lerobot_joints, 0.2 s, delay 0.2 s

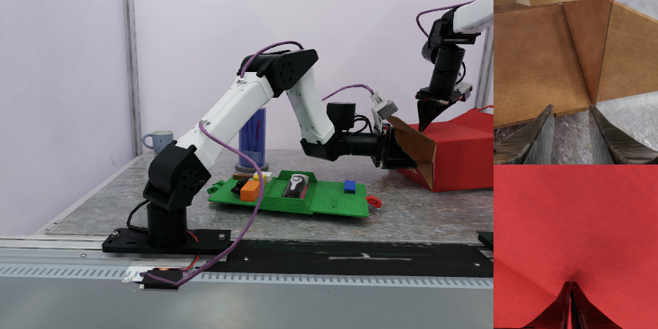R joints 1 116 105 -66 -1 53, 420 -263 141, 23 4 -97, -75 -63 -20, 0. L joints -44 143 87 55 52 3, 331 -206 71, -12 -99 -2, -99 12 -2, 21. Camera -551 157 300, 96 4 -26, 4 -100 0
{"right_j1.pos": 0.9, "right_j2.pos": 115.7, "right_j3.pos": 105.4, "right_j4.pos": -66.5, "right_j5.pos": -1.3, "right_j6.pos": 52.6, "right_grip.pos": 0, "left_j1.pos": -44.5, "left_j2.pos": 143.0, "left_j3.pos": 86.8, "left_j4.pos": 54.8, "left_j5.pos": 52.1, "left_j6.pos": 2.5, "left_grip.pos": 25}

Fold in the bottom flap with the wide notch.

{"right_j1.pos": 1.2, "right_j2.pos": 116.6, "right_j3.pos": 105.8, "right_j4.pos": -67.3, "right_j5.pos": 0.0, "right_j6.pos": 52.7, "right_grip.pos": 0, "left_j1.pos": -44.3, "left_j2.pos": 142.5, "left_j3.pos": 86.5, "left_j4.pos": 53.8, "left_j5.pos": 51.6, "left_j6.pos": 1.9, "left_grip.pos": 18}
